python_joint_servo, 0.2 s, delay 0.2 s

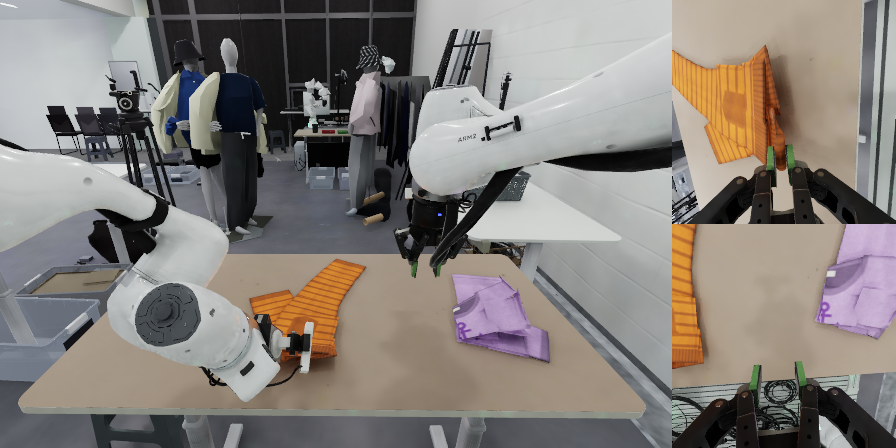R joints 32 -19 -4 -133 -4 118 31, 422 -204 207, 9 0 -100, 1 -100 0, 37. L joints -22 -17 -19 -160 83 168 -27, 333 107 58, 58 -15 -80, -81 1 -59, 12. Camera -158 -32 563, 92 2 -40, 1 -100 -1
right.servo_j([0.560, -0.339, -0.068, -2.321, -0.075, 2.059, 0.541])
right.gripper.move(0.037)
left.servo_j([-0.387, -0.289, -0.329, -2.788, 1.445, 2.932, -0.475])
left.gripper.move(0.012)

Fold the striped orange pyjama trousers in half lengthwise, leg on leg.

right.gripper.move(0.036)
left.servo_j([-0.374, -0.275, -0.352, -2.793, 1.565, 2.944, -0.618])
left.gripper.move(0.000)
